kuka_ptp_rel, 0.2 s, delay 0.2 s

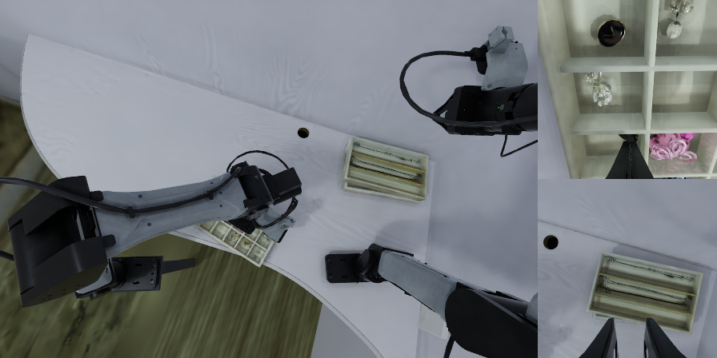R joints -14 76 98 -84 -5 -11, 268 -359 313, 47 -2 -88, -3 -100 1, 19. L joints -67 112 77 -55 0 56, 140 -15 35, 0 0 -100, -84 54 0, 0. Camera 43 -16 668, 29 -8 -95, -2 -100 7

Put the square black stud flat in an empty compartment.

R: GRIP(19.4)
L: PTP_REL {A1 -0.26, A2 -0.10, A3 -0.53, A4 0.45, A5 0.01, A6 -0.24}
